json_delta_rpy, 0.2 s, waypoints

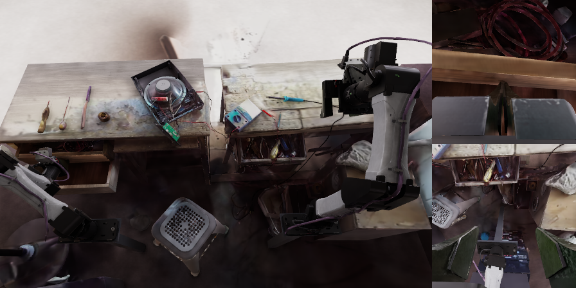R 279 -439 313, 47 1 -88, 3 -100 0, 87. L 339 643 -120, 93 1 -36, 6 -99 11, 0. Camera -152 -49 933, 47 -2 -88, -3 -100 0

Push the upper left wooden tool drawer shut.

{"right": {"position": {"x": -0.2, "y": 0.0, "z": 0.2}, "rotation": {"roll": 0.0, "pitch": 0.0, "yaw": -0.1}}, "left": {"position": {"x": 34.0, "y": 13.6, "z": 28.5}, "rotation": {"roll": 6.0, "pitch": -7.2, "yaw": -1.4}}}
